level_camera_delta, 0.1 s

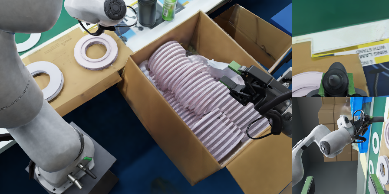R 230 545 329, -72 0 69, 0 100 0, 72. L -201 724 705, -34 73 60, 88 2 47, 26. Camera 863, 0 91 42, 100 0 0

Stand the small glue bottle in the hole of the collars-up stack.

R500500500500500500501 L487496453499509497474
